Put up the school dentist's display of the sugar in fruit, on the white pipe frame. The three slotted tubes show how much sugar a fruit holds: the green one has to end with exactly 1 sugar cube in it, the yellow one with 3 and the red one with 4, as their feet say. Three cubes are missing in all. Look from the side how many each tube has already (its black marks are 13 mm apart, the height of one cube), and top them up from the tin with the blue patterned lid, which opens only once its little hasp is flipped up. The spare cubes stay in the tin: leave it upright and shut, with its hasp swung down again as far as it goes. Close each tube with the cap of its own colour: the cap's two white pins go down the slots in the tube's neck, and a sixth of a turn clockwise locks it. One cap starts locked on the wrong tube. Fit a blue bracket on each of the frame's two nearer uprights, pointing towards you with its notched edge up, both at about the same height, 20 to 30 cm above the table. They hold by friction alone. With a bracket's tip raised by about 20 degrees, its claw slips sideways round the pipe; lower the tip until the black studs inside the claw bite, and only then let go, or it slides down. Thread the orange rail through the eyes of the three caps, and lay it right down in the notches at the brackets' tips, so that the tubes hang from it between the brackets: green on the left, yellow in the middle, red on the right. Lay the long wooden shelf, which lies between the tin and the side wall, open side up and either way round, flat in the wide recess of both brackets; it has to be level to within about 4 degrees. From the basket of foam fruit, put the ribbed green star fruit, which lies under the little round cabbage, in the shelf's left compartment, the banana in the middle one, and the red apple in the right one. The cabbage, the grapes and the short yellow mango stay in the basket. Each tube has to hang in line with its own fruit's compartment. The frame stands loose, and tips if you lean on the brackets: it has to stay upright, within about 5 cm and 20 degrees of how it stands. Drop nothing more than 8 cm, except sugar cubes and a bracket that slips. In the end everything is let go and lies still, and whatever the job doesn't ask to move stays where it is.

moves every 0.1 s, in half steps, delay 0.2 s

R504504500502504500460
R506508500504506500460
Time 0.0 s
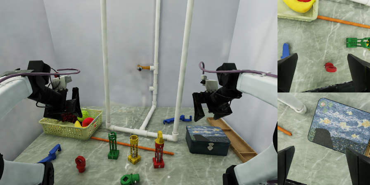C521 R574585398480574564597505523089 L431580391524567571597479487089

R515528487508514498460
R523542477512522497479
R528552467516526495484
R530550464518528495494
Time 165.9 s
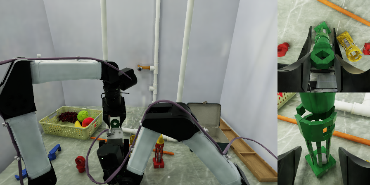C521 R475619392490505599600500509064 L477590388494591540599500515038

R500504500
R500504500
R500504500
R500504500
R500504500
R500504500
R502504500
R502504500
R502504500
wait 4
L498500498500496500490
L496500496500494500490
L496500496500494500490
L496500496
L496500498
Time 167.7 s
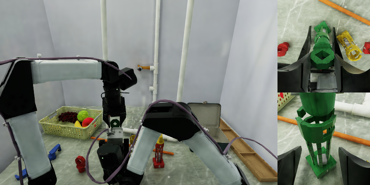C521 R475619392490505599600501510064 L477590388494592539599500515038

L496500498
hold
hold
hold
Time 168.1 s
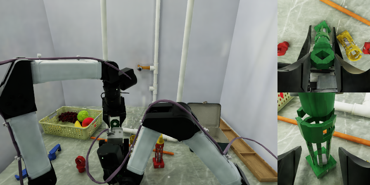C521 R475619392490505599600501510064 L477590388494592539599500516038

L496500498
L496500496
L496500498
L496502498
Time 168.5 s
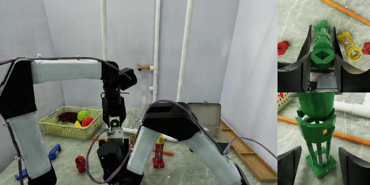C521 R475619392490505599600501510064 L476590388494592539599500517038

L496508498500500504490
L496512498498500504490
L498518500496500506490
L498522500494500506490
L498526500494502508490
L498530500493502510490
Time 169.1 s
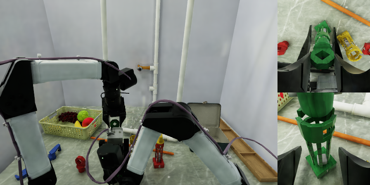C521 R475619392490505599600501510064 L476590388493592539598500517038

L500530500493502510490
L498530500493502510490
L498530498492502508490
L498526498494502508490
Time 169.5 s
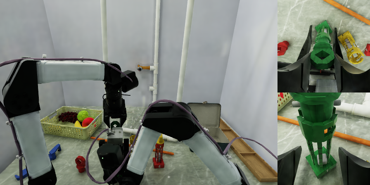C521 R475619392490505599600501510064 L477593388490593536598504517038

L498526498494502508490
L498528498494502508490
L498524498494502508490
L498522498494502506490
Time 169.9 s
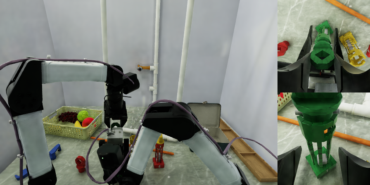C521 R475619392490505599600501510064 L477594388489593535598505517038

L498520498494502506490
L498520498496502506490
L498518498496502506490
L498518498496502506490
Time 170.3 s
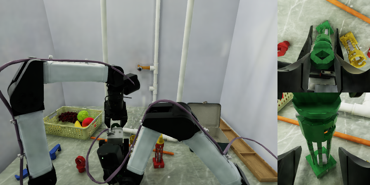C521 R475619392490505599600501510064 L476595388488593535598507517038

L498518498496502504490
L500500500500500500490
L500500500
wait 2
L500500500498500498490
L500500500496500496490
L498500500494500492490
L498502502491500488490
L498502502489502489490
L500504500491502488490
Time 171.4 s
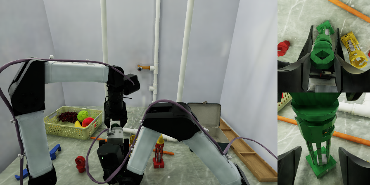C521 R475619392490505599600501510064 L476595389488594533598506518038

L502510496494504492490
L504512496496504494490
L504514494496504494490
L504510498498502494490
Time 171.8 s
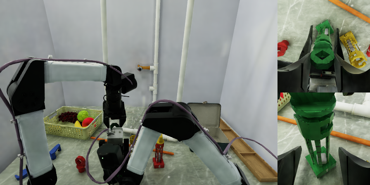C521 R475619392490505599600501510064 L476596389491595530598504518038

L502506498
L500506498
L500506498
L500506498
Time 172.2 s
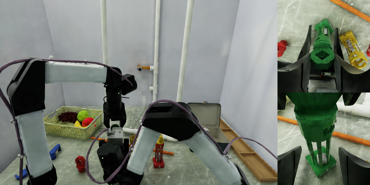C521 R475619392490505599600501510064 L476597389492595530598503518038

L500504498
L500504498
L500506498
L500506498
R500500500500500498495 L500504498
R500500500500500498495 L500506498
R500500500500500500490 L500506498
R498500500500500500490 L500506496
R498500500500500500490 L500506496
R498498500500500500490 L500506498
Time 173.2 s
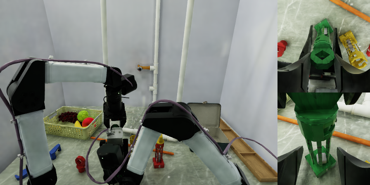C521 R475619392490505599600500510053 L476597389492595530598503518038

R498498500500500502490 L500506498
R498498500500500502490 L500504498
R498496500500500502490 L500504498
R498496500500500502490 L500506498
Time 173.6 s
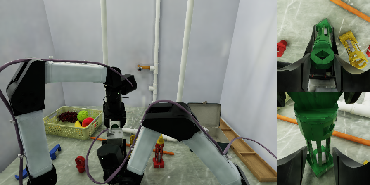C521 R475619392490506599600499510039 L476597389492595530598503518038

R498498500500500502490 L500504498
R498498500500500502490 L500504498
R498496500500500502490 L500504498
R496496500500500502495 L500504498
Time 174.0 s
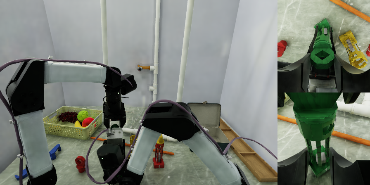C521 R475619392491506599600499509030 L476597389492595530598502518038

R498498500500500502495 L500504498
R498498500500500502495 L500504498
R498498500500500502505 L500504498
L500504498
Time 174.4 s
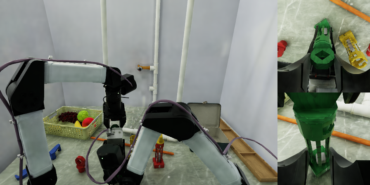C521 R475619392491506599600499509030 L476597389493595530598502518038

L500504498
L500504498
L500504498
L500504498
L500504498
L500504498
L500504498
L500504498
L500504498
L500504498
L500504498
L500504498498512498490
L500504498500522498490
L502506498500536500490
L502506496500546500490
L502506496498554500490
L502506496498558500490
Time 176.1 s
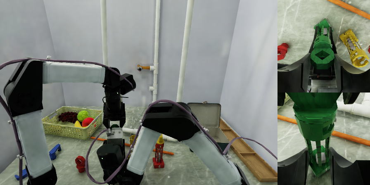C521 R475619392491506599600499509030 L476597389496595531600502507038

L502506496498560500490
L502506496498562500490
L502506496498562500490
L502506496498562500490
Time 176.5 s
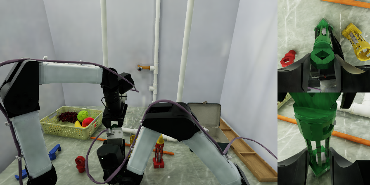C521 R475619392491506599600499509030 L476597389504595531598502482038

L502506496498562500490
L504506496498562500490
L504506496500562500490
L504506496500562500490
